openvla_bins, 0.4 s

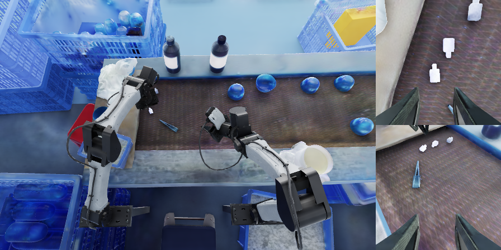R 82 -4 843, -66 -22 72, 58 -76 30, 41. L -193 -104 947, -6 16 99, 93 -35 11, 39. Camera 918, -2 -37 -93

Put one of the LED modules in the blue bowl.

128 128 128 128 128 128 110 129 130 135 127 128 128 100
